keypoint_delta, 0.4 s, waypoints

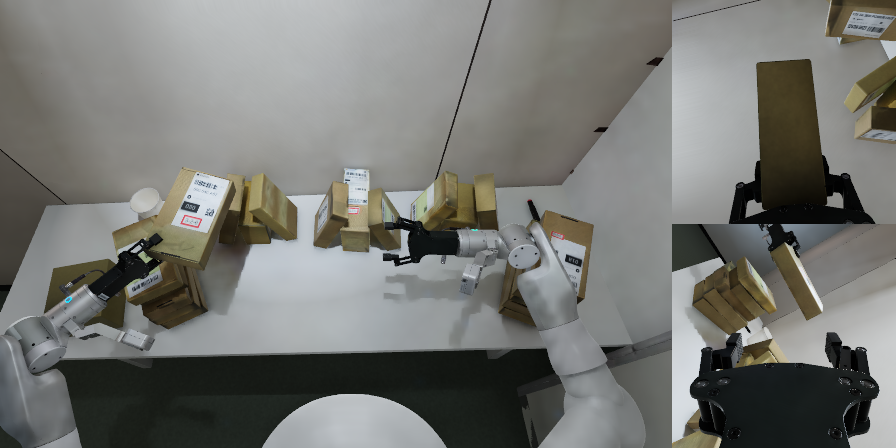R 82 706 362, -100 0 5, 2 -88 48, 70. L -388 670 342, 67 4 74, -12 99 6, 48. Camera 1030, -4 87 50, 100 4 0

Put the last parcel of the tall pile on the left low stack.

R500500500499504498500496502 L469527444408466549394555560
